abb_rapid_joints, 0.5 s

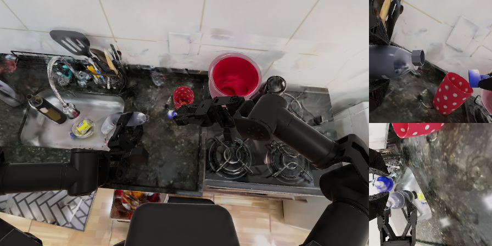R joints -68 -46 71 -108 99 -46 -13, 442 34 309, 12 78 -61, -89 36 29, 28. L joints -73 70 -116 -140 40 39 58, 437 191 255, 92 -16 -35, -38 -48 -79, 54. Camera 153 8 1036, 34 -2 -94, 7 -100 4
T_ROB_R: MoveAbsJ [-68.1,-46.0,70.6,-107.6,98.6,-45.7,-12.5], vmax, fine, tool0;
T_ROB_R: g_MoveTo 28.4;
T_ROB_L: MoveAbsJ [-73.2,69.8,-115.5,-140.1,40.1,38.8,58.2], vmax, fine, tool0;
T_ROB_L: g_MoveTo 54.1;

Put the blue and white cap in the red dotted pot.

T_ROB_R: MoveAbsJ [-86.6,-18.2,76.0,-69.4,77.4,-73.9,21.2], vmax, fine, tool0;
T_ROB_R: g_MoveTo 0.0;
T_ROB_L: MoveAbsJ [-58.6,79.3,-126.0,-115.1,20.1,-10.4,71.7], vmax, fine, tool0;
T_ROB_L: g_MoveTo 13.2;
